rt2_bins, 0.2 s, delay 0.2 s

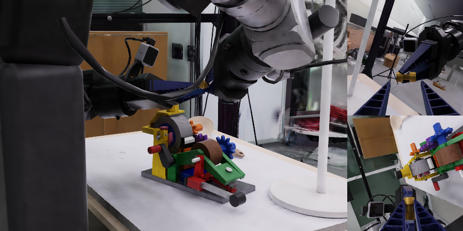R 259 -92 240, 19 88 -42, -19 -39 -90, 16. L 241 -70 234, 55 -80 22, -81 -45 37, 47. Camera -261 -909 385, 47 86 -21, 88 -48 0

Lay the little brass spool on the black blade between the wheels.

0 128 128 128 128 128 128 255 129 126 128 128 128 128 136
